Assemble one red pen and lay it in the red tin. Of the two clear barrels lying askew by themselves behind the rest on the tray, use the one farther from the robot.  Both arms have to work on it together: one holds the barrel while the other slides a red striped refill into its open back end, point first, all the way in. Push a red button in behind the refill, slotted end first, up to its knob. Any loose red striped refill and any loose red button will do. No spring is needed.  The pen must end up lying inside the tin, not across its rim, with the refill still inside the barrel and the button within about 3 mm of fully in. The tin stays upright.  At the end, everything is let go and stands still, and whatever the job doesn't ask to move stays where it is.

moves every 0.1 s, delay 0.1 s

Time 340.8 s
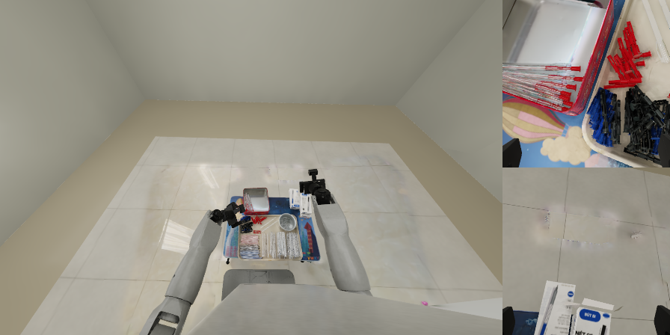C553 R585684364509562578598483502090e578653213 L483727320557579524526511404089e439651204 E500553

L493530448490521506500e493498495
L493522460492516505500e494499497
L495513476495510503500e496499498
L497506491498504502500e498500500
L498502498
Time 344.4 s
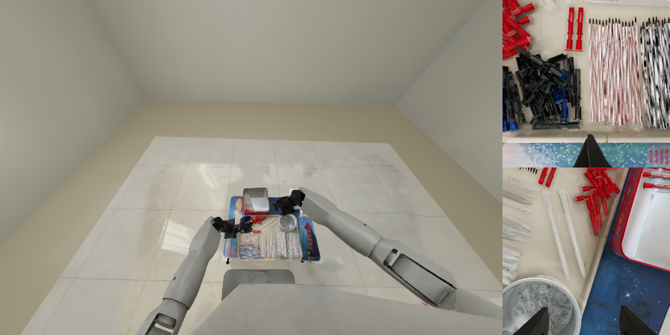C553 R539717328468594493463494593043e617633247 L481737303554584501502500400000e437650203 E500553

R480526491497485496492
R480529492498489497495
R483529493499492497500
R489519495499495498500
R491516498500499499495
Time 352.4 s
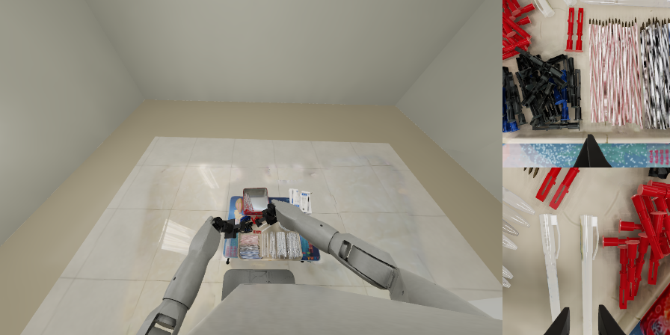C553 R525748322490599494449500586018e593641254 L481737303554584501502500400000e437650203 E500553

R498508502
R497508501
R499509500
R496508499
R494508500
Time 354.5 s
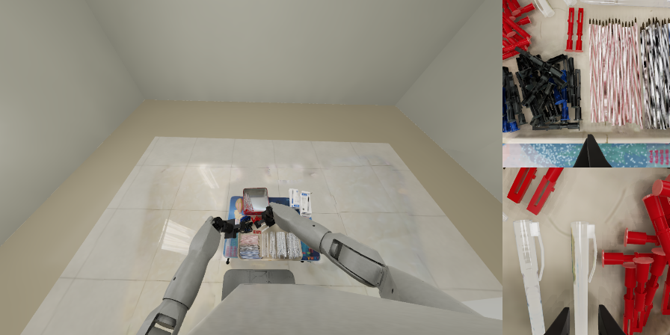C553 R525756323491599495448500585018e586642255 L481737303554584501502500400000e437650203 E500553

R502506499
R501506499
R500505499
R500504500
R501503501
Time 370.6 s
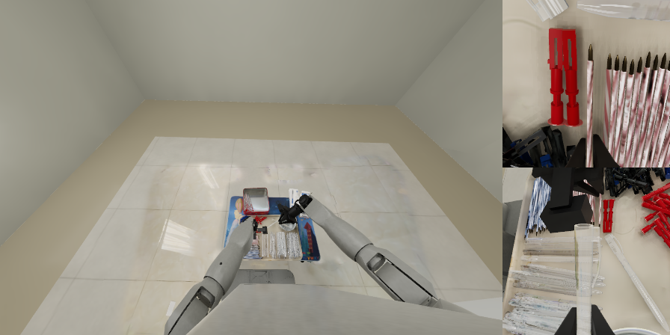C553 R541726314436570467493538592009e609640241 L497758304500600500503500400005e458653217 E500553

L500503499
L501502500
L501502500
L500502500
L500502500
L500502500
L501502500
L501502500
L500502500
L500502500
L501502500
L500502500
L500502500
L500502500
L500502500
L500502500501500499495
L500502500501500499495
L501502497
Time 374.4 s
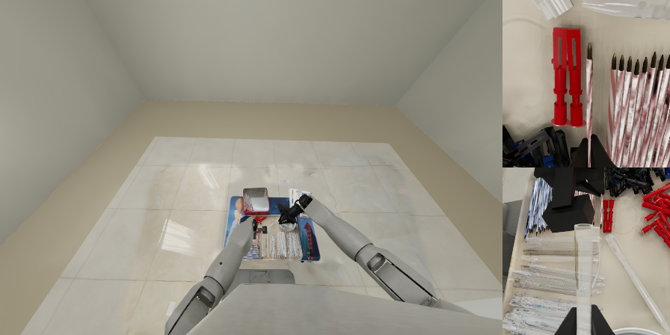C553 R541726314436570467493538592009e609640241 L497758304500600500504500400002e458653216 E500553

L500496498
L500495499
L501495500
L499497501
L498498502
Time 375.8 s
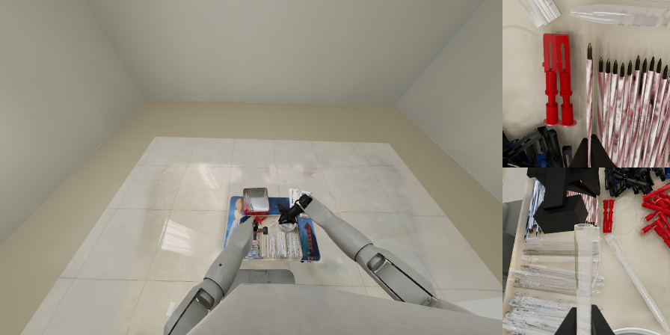C553 R541726314436570467493538592009e609640241 L498754302501600498504498400002e455653214 E500553

L498444507508504503500
L495449510513507507500
L495461507515508509500
L495471506515508508500
L495477507515508509500
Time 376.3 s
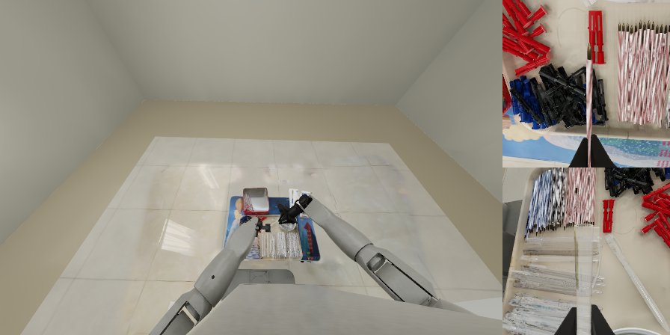C553 R541726314436570467493538592009e609640241 L498730307491598520492519402002e446652208 E500553

L494477508515508509500
L496476510516508509500
L497475510516508509500e493498488
L500477510515508509500e497499488
L505479507514508508500
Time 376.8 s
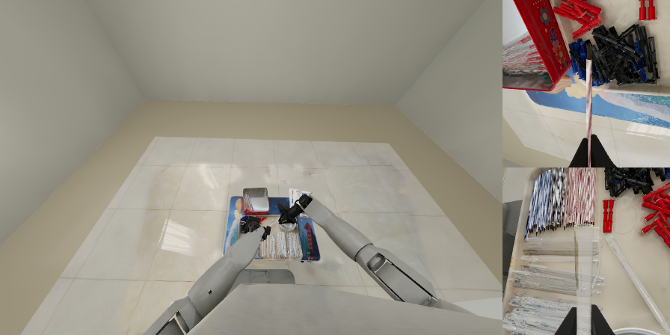C553 R541726314436570467493538592009e609640241 L495719313479585548474542413002e440651204 E500553

L511479508515509508500
L512478512515508508500
L518479514515508509500e512502497
L526478517516508509500e520503498
L529486511511506505500
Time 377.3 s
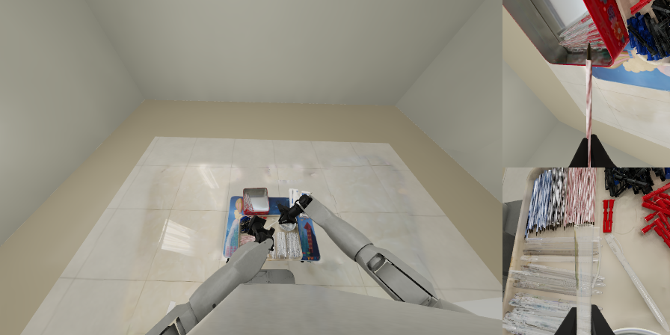C553 R541726314436570467493538592009e609640241 L502707319475564573453558433002e440651203 E500553

Re500500500 L521496502504503501500e506502508
L512499503503501501500
Re500500500 L503497507503500502500e496500513
L504497508503501502500
Re500500500 L505497505502502501500e498500509
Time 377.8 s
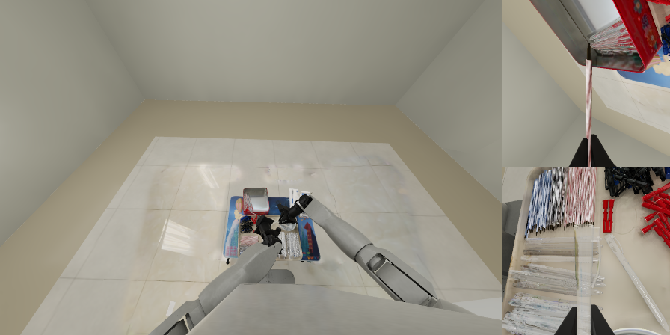C553 R541726314436570467493538592009e609640241 L510707319477560576450560438002e444652205 E500553

L506497505503501501500e506501501
L506499503502501502500
Re500500500 L505500501e500500506
L507500501
L507501502
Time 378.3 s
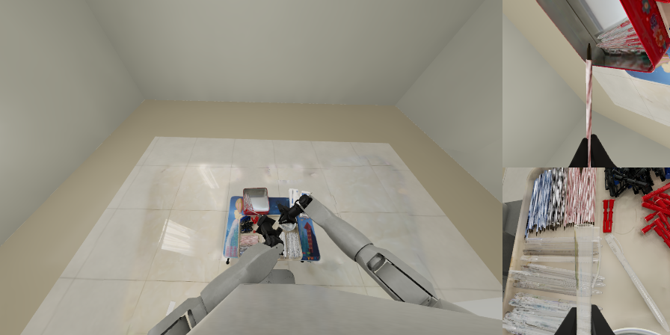C553 R541726314436569467493538592009e609640241 L513706319478558578447560440002e444652207 E500553

Re500500500 L502501504e498500509
L503502502
Re499500500 L503499503e499500507
L502501502e502500503
L504502502
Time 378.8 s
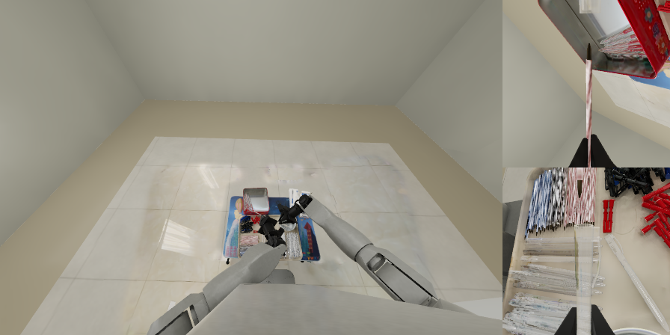C553 R541726314436569467493538592009e609640241 L514707320477557579448561440002e445652210 E500553

L504502501
L503501500
L503498501
L503498501
L502498502
L503499501
L502499501
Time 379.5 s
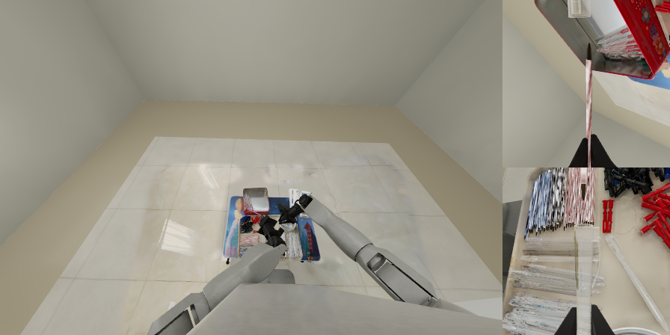C553 R541726314436569467493538592009e609640241 L514708319477558578447560440002e445652210 E500553

hold
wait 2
R499500500
R497499500
R496498500
R495498500
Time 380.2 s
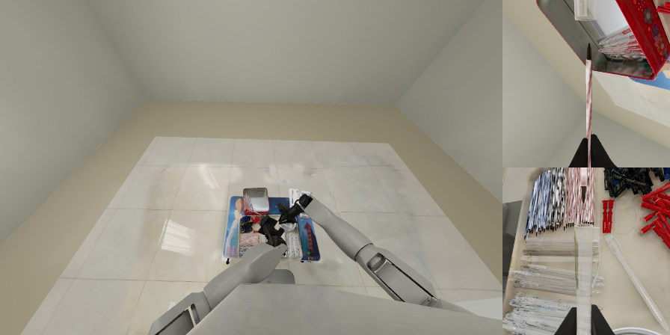C553 R541726314436569467493538592009e609640241 L514708320477558578447560440002e445652210 E500553

R496499500
R497500500
R498500500
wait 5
R498499501
R495498501
R494497501
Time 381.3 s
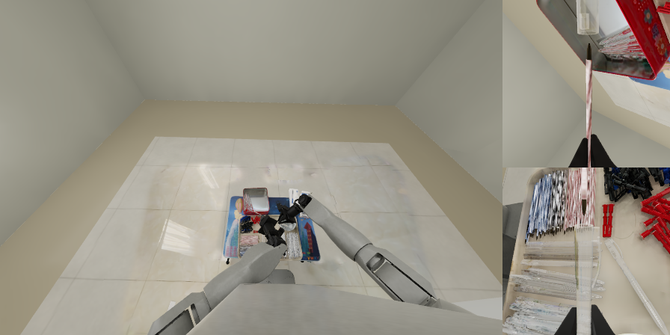C553 R540725314436569467493538592009e608640241 L514708320477558578447560440002e445652210 E500553

R494496501
R495497501
R495497501
R494497500
R494497500
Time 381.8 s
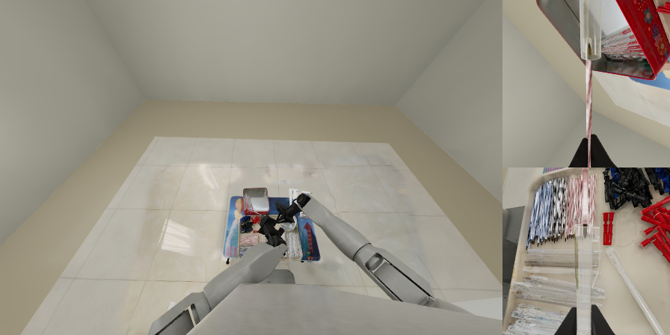C553 R537723314436569466493538592009e608641241 L514708320477558578447560440002e445652210 E500553

R494497501
R494498501
R496498501e499500501 Le495499506
R498499500 L504502499
Re500500500 L504501501e500500505
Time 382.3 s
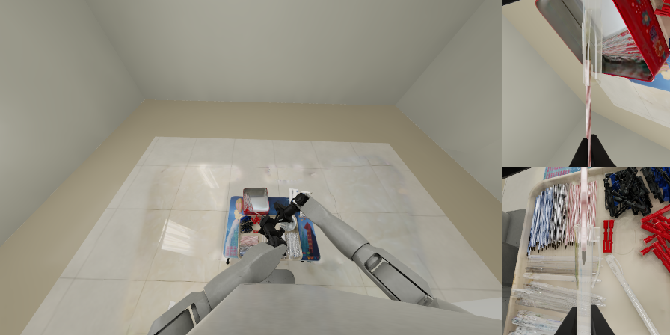C553 R535722315436569466493538592009e607641241 L516709319477558578447560440002e445652211 E500553

L504503500e504501502
L503502500
L506503499
Re500500500 L505502499e499500507
L506502500
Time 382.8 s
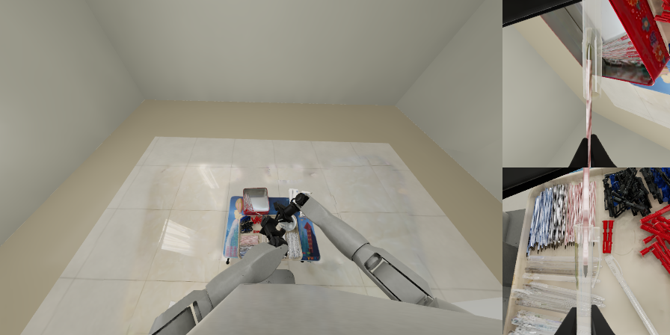C553 R535722315436569467493538592009e607641241 L517710319477558578447560440002e446652212 E500553

L504502501
L504503501
L506503499
Re500500500 L505502500e500500507
L506501500
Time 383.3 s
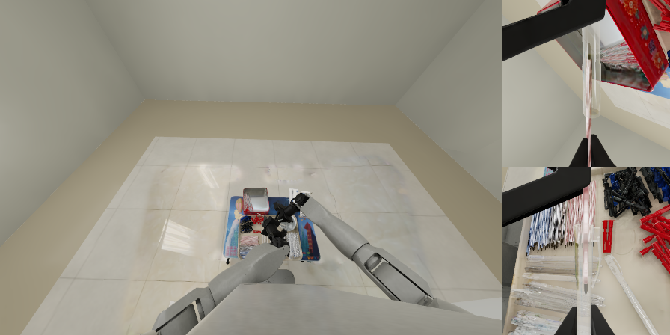C553 R535723315436569467493538592009e607641241 L519711318477558578447560440002e447652214 E500553

L503500502
hold
hold
hold
L500500500501499499514
L500500500501500499511
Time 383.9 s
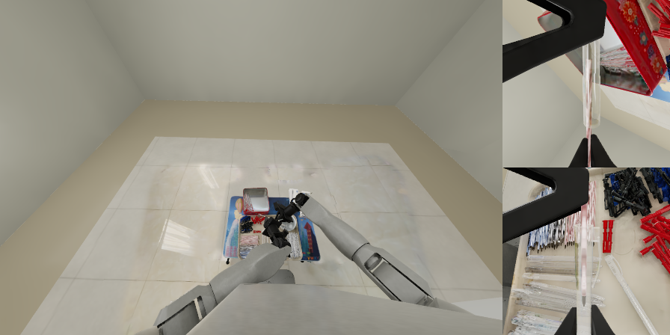C553 R535722315436569467493538592009e607641241 L520712318477558578447561440006e447652215 E500553

L500500500500500500506
hold
hold
hold
L497491493
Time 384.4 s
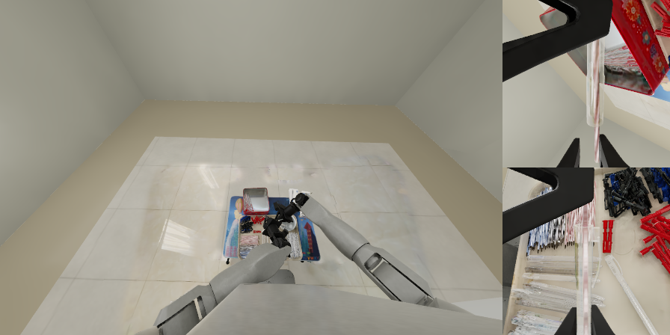C553 R535722315436569467493538592009e607641241 L520711319477557579448561440012e446652215 E500553

Re500500500 L497491492e489499501
L496485489
L480490493497499499500
L465491502495498498500
L466494506496498498500e488498480
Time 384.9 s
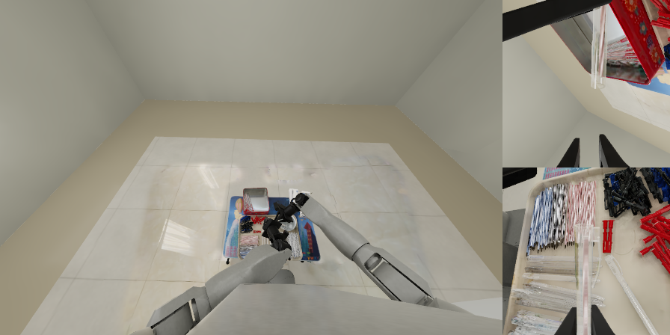C553 R535722315436569467493538592009e607641241 L516705316478561576451561438012e442652213 E500553

R509501499 L475506501492496497500e504501474
R518503497 L487521487485494493500
R524504495 L502529477481494490500
R529505496 L498524486483493491500e518503487
R529506495 L493522493484492492500e521503488
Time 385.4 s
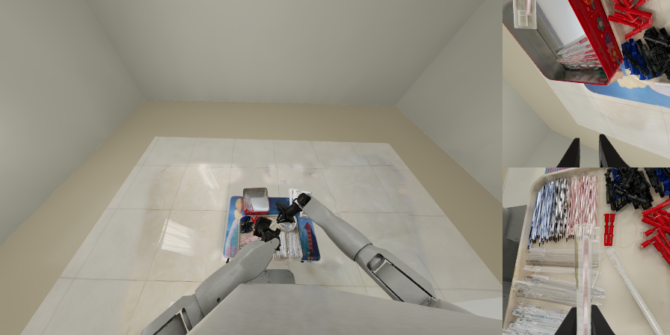C553 R541723314436569467492537593009e610640240 L507712314479578558464549421012e442652208 E500553

R526505495 L496523491484492491500
R525505494 L500526486483494491495
R526506494 L498526486483494491495
R518505496 L494525490484493492500
R509503498 L494523491484492492500
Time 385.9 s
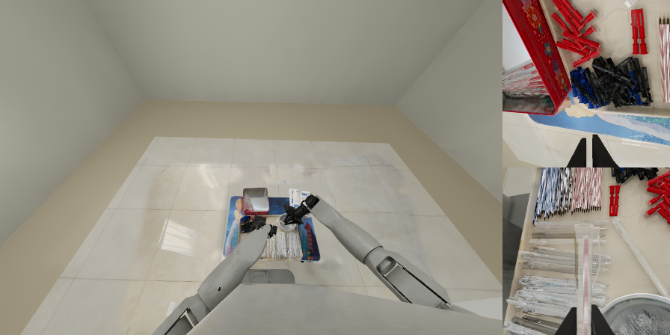C553 R552725312436570467492537592009e614638238 L503723311486594532481530406004e448653207 E500553

L499515493490496495500
L500512496492497496500
L499512496491496495500
L499513496490495494500
L498508499494498497500
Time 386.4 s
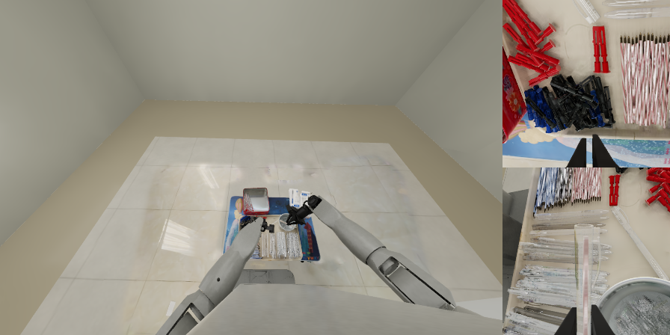C553 R553725312436570467492537593009e616638238 L502731307494599514492513401004e452653209 E500553

L499507497495499498496
L500506497495498497500
L500507497495497497500
L498507498495498497500
L499507498494498497500
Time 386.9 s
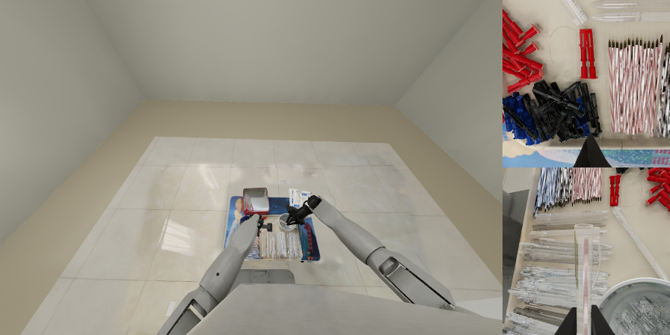C553 R553725312436570467492537592009e615638238 L501734306498600505495505400000e453653210 E500553

L499507498494498497507
L500505500497498498500
hold
hold
hold
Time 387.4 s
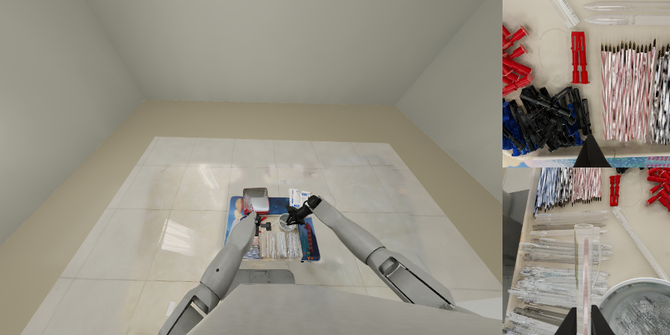C553 R553725312436570467492537592009e615638238 L501736306500600500498500400000e454653213 E500553

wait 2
L502505500e500500504
L506517503500501500500e500500512
L508531508e501499523
L505537510e501498529
L498534513e501498529
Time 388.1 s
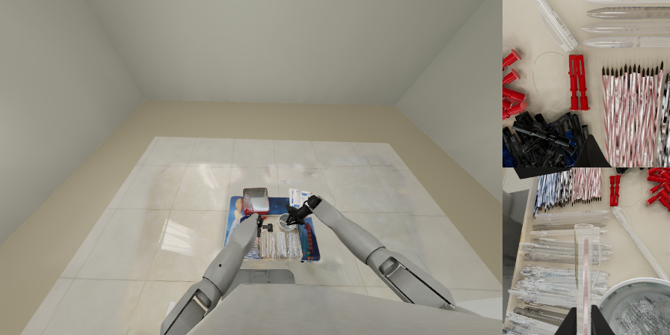C553 R553725312436570467492537592009e615638238 L505747306502600500496500400000e455653217 E500553

L496522511e500498521
L496509507e500499511
L498501503
hold
hold
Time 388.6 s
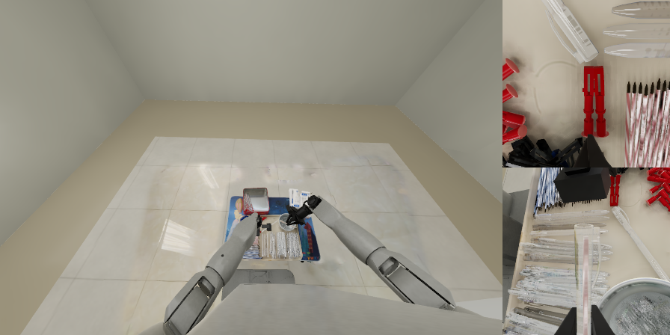C553 R553725312436570467492537592009e615638238 L504753309501600500497500400000e455652223 E500553

hold
L500501498
L500503496
L500504497
L500504498
L501504499
L501504500
L502504501
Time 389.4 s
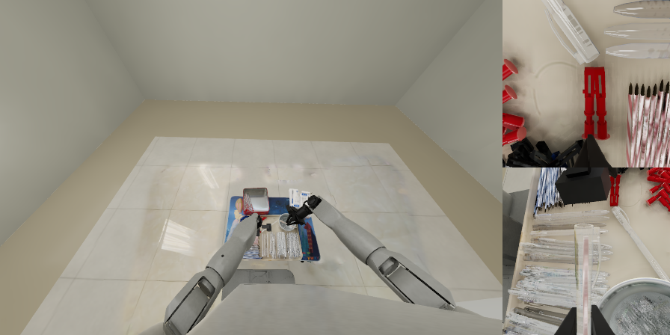C553 R553725312436570467492537592009e615638238 L503754309500600500497500400000e455652223 E500553

L503503502
L502501502
L502500503
L501499502
L501499501
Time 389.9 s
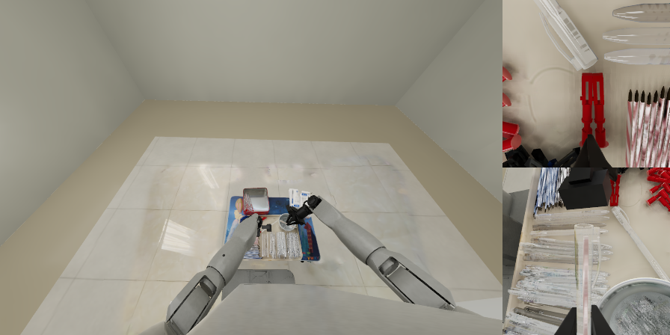C553 R553725312436570467492537592009e615638238 L504755309500600500497500400000e456652224 E500553

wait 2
L501502501
L501503502
L501503502
L501503501
L501502502
L501501503
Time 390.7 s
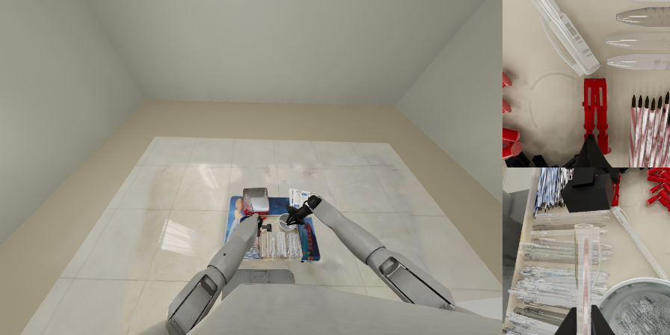C553 R553725312436570467492537592009e615638238 L504756309500600500497500400000e457652225 E500553

L500500504
L500501504
L499497503
L499493502
L498493498
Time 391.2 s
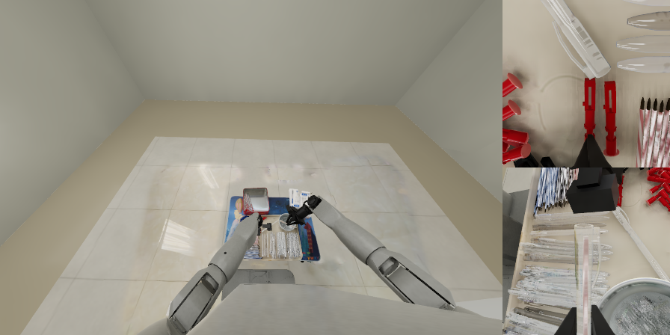C553 R553725312436570467492537592009e615638238 L505755310501600500497500400000e457652226 E500553

L498494496
L494499493
L494505494499499501514
L496508498499499501514
L499507501500499501510
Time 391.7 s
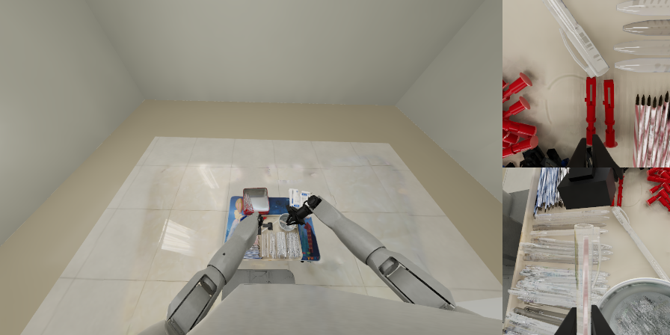C553 R553725312436570467492537592009e615638238 L505754310501600500497500400012e457652225 E500553

L499504501
L501500503
L500499503
L500499502
L499499502
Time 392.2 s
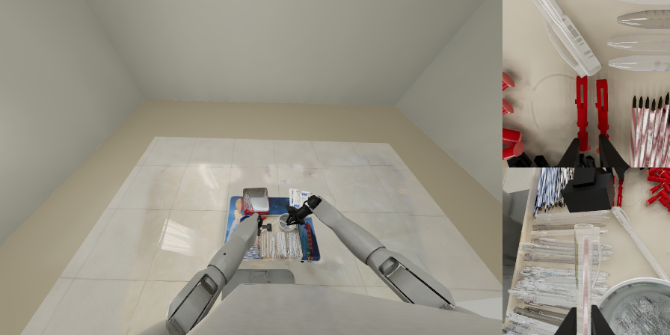C553 R553725312436570467492537592009e615638238 L505756309501600500497500400013e457652225 E500553

hold
L500500504
L501500506
L502501506
L501502503
L500504500
